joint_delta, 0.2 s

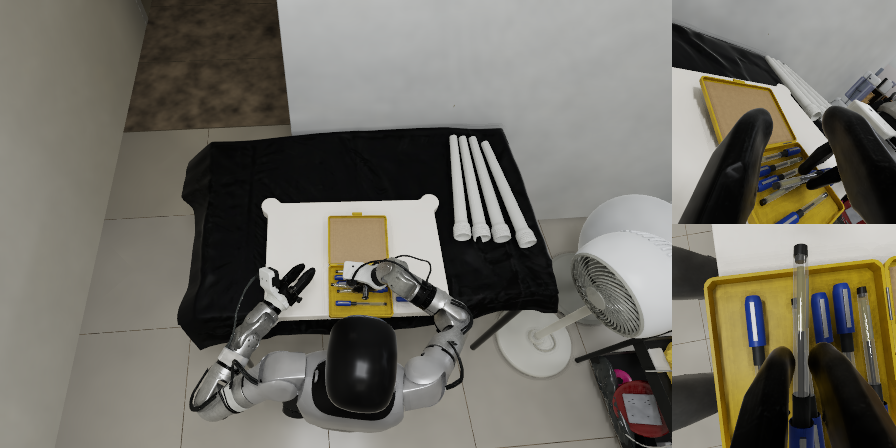R joints -64 -38 54 -12 25 62 53, 268 2 105, 2 50 -86, 100 0 3, 7. L joints 24 51 6 -40 -84 9 -7, 261 131 208, 84 -55 0, -45 -68 58, 28. Camera -119 39 1155, 48 3 -88, 10 -100 2

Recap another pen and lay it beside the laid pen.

R550521303476577588407493 L460464439492512504548501
